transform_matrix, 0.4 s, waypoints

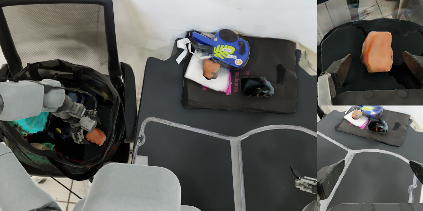R 299 -437 223, 73 33 -60, 41 -91 -1, 100. L 405 241 -74, -5 -34 -94, -95 31 -6, 81. Camera -70 -55 1390, 39 5 -92, 12 -99 0
right matrix: 0.551 0.411 0.727 0.299 0.239 -0.912 0.334 -0.437 0.800 -0.010 -0.600 0.223; gripper: 0.100
left matrix: -0.317 -0.947 -0.050 0.405 -0.887 0.314 -0.338 0.241 0.335 -0.063 -0.940 -0.074; gripper: 0.081

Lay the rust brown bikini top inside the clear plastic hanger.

left matrix: -0.315 -0.948 -0.052 0.403 -0.888 0.313 -0.337 0.236 0.336 -0.060 -0.940 -0.090
